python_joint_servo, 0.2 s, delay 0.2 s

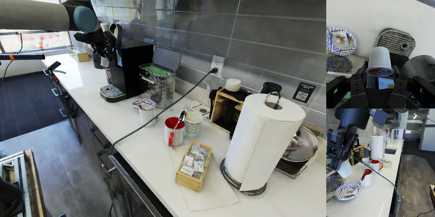R joints -169 -82 88 -117 -84 175, 584 275 303, 32 17 -93, -30 95 7, 46. Camera 228 -579 545, 57 63 -54, 75 -66 2
arm.servo_j([-2.952, -1.437, 1.544, -2.036, -1.465, 3.058])
arm.gripper.move(0.046)

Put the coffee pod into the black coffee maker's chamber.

arm.servo_j([-2.808, -1.414, 1.532, -2.441, -1.501, 3.077])
arm.gripper.move(0.006)
